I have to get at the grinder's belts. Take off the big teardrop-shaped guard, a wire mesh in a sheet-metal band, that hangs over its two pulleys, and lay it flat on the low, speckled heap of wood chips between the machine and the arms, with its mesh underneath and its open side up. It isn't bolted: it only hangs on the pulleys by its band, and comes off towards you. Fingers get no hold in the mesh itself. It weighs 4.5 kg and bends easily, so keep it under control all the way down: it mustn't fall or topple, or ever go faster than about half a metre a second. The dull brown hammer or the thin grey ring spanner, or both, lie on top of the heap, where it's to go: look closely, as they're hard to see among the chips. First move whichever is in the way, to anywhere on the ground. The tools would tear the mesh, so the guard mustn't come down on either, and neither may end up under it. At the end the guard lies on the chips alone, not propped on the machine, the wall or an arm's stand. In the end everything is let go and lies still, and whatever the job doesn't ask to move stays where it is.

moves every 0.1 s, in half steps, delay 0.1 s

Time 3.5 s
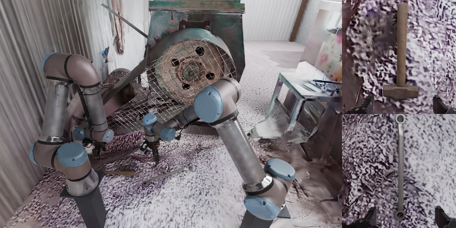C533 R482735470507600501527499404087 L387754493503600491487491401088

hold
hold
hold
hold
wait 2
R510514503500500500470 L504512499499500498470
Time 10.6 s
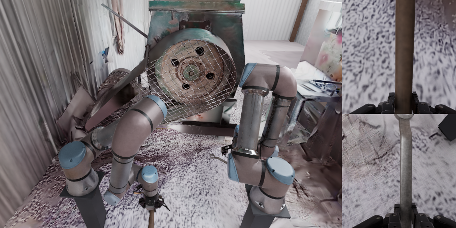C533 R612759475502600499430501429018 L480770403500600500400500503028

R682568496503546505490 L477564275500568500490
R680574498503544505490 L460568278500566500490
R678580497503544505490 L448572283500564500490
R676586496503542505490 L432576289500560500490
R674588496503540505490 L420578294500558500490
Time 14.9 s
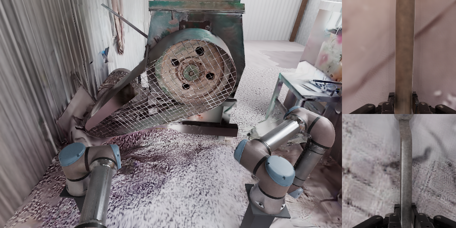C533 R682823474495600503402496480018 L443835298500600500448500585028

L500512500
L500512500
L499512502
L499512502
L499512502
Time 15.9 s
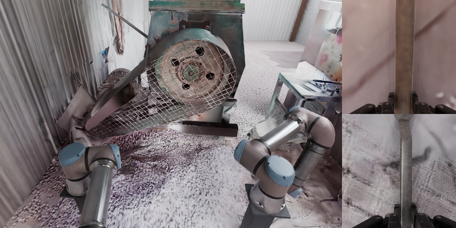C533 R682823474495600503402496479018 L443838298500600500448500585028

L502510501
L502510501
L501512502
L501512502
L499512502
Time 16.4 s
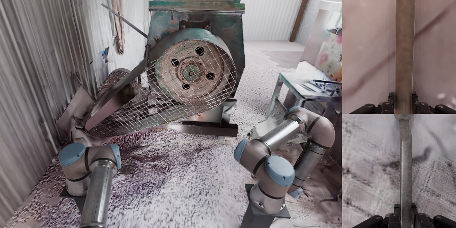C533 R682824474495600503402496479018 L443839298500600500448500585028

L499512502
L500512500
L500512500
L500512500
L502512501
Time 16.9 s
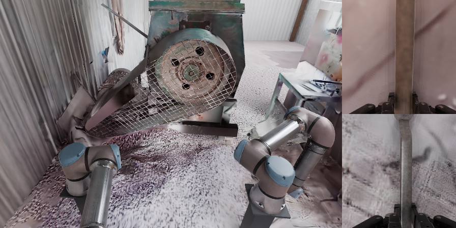C533 R682824474495600503402496479019 L443840298500600500448500585028

L501512502
L501512502
L501512502
L499512502
L500512500
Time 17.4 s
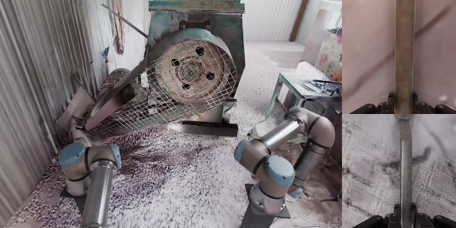C533 R682824474495600503402496479019 L443842298500600500448500585028

L500512500
L500510500
L501512502
L501512502
L501512502
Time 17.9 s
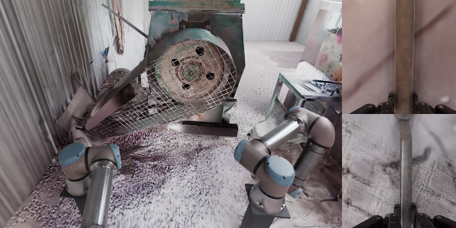C533 R682824474495600503402496479019 L443843298500600500448500585028

L501512502
L501512502
L501512502
L501512502
L501512502
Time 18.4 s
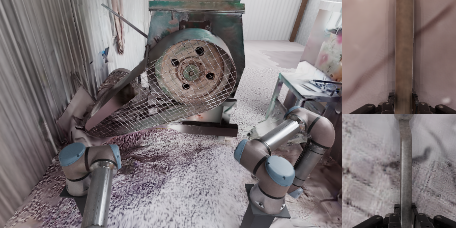C533 R682824474495600503402496479019 L443844298500600500448500585028

L500500500
hold
hold
L499496502
L500496500
L501496498
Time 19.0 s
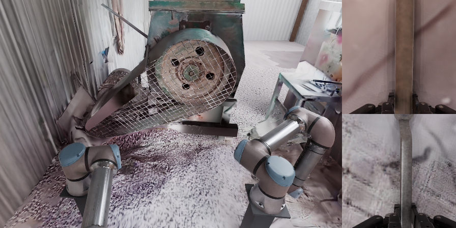C533 R682824474495600503402496479019 L443844298500600500448500585028

L501496496
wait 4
R500508500
R500514500
R500518500
R499518498
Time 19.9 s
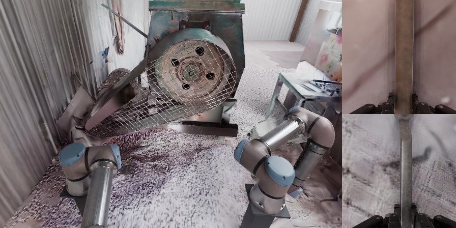C533 R682824474495600503402496479019 L443844298500600500448500585028

R500514500500500500539 L500500500500500500530
R497510497500500500539 L500500500500500500530
R500500500500500500539 L500500500500500500530
R500500500500500500539 L500500500500500500530
R500500500500500500535 L500500500500500500522
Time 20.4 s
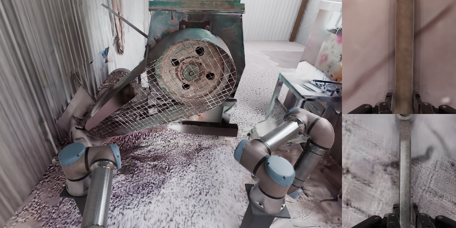C533 R683825474495600503402496479030 L443843298500600500448500585043

R502498501500500500520 L499500502500500500507
R502498501500500500505
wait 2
R502494501 L499484502
R502488501 L500468500
R501474498 L500424500
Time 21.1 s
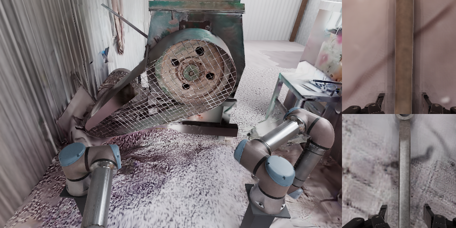C533 R683825475495600503402496479057 L443843298500600500448500585058

R501464498 L501384498
R501446498 L505338510500498500530
R501432496 L511306520500498500530
R503412497 L526286553500492500530
R503398497 L541278582500488500530
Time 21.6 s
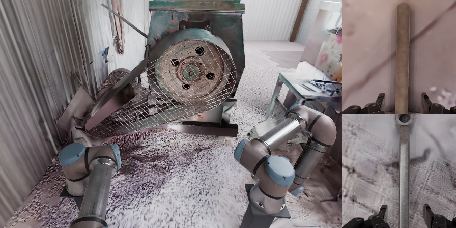C533 R683819474495600503402496479057 L444825298500600500447500585065

R502386501499502502500 L555280614500484500515
R499380504497506503500 L565284635500480500500
R494376513494510507460 L571288650500480500500
R488374519491516510460 L576292657500478500500
R481376530488520513460 L576294661500478500500
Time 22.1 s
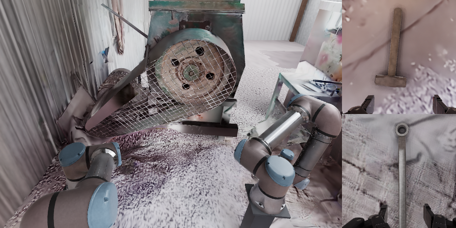C533 R684802475494600502402495482057 L452792314500600500441500580087

R477378537485526516490 L577296666502476501500
R472382546483530522460 L577296666502476501500
R468386553481534524466 L577296668502476501500
R466388561480538526481 L572298669500476500500
R465390565478540527482 L570298670500478500500
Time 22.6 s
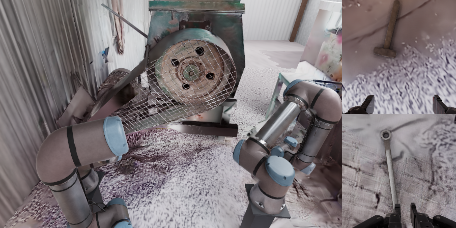C533 R681784481485599496401484496015 L464760338500600500431500573087

R462390566478540527487 L562298674501476498500
R462390566478542527500 L555298676501476498500
R462388566475542528500 L549298678501476496500
R462388566475542528500 L542298681502476494500
R464388567475540528500 L532300684500476494500
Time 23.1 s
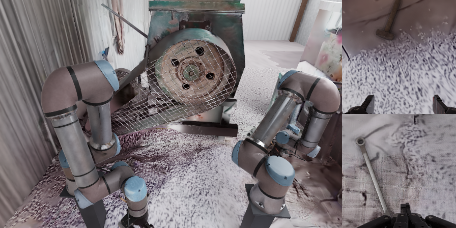C533 R675768490469595489406472519000 L474730363501600500423501564087

R464388569477540529500 L526300686500476492500
R464390569478540527500 L516300690501476490500
R464390569478542527500 L508302690501476490500
R464390569478542527500 L499302693501476488500
R464390569478542527500 L492304693501476488500
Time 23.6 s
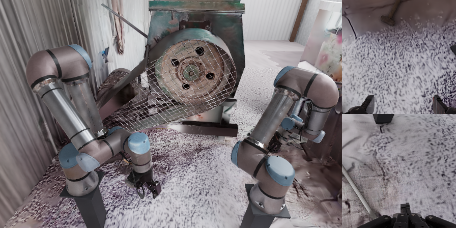C533 R670751500453587487417462542000 L479700390505600500416504553087

R464388569477542529500 L483306695500476485500
R464388569475540528500 L475308697501476484500
R464388569475540528500 L466310698501476484500
R463388571475540528500 L460312699501476482500
R463390571478542527500 L453314699501476482500
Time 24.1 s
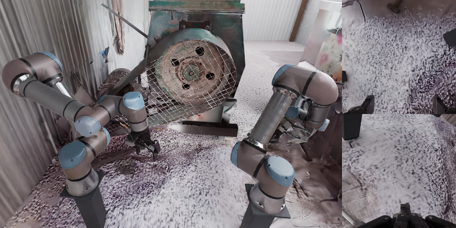C533 R665735510438578488435458563000 L477671419513599502410511543087

R463390571478542527500 L447316699501476482500
R465390571478542527500 L443318700502476480500
R466390569477542529500 L441318699502476480500
R466390569477540529500 L439322703502478478500
R466390569477540529500 L439324705502478478500
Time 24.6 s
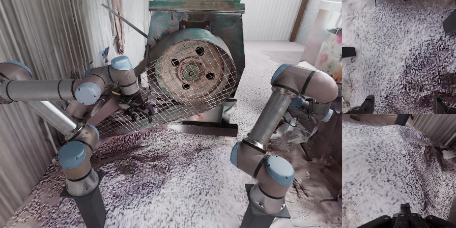C533 R660718521426567495456458580000 L470644449523597504407520531087

R465390571478540527500 L438330709504482478500
R463390571478540527500 L437334711505482476500
R460392574478538527500 L434340714505484474500
R458394575478538525500 L433344718505486474500
R453400578481534524500 L430352723506490473500
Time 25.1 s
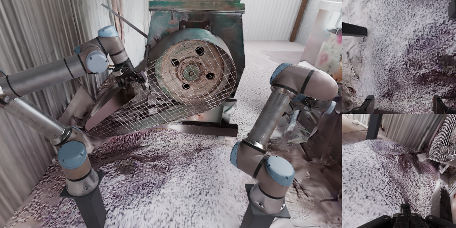C533 R654702531417555504480464591000 L461618480534594508408531522087

R450404579481532522500 L428356727506492471500
R443410581484528518500 L427364731507494469500
R439414582485526516500 L425368732507494469500
R433422583487522515500 L424374736509496467500
R428426585490518512500 L423378738509498467500
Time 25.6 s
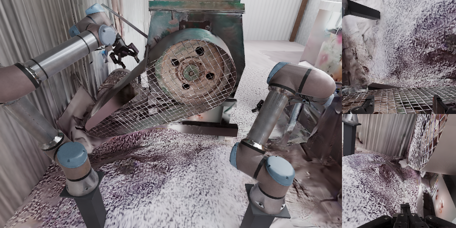C533 R647688543413547513499471596000 L452597514547587513413544519087

R423434586493514510500 L421382737509498467500
R419440587494510507500 L421384739510500465500
R415446586496506505500 L436402746509500467500
R411452587 L448418753509500467500
R411456587 L483460749508500473500
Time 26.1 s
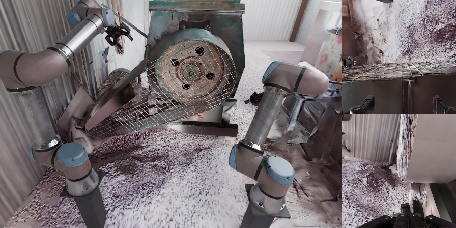C533 R635678556412543517507476597000 L442579549561577517421558521087

R411460585 L511496743506500479500
R417466580 L546540723504500487500
R423470573 L571572708502500492500
R434476564 L584590684
R443480554 L592596666
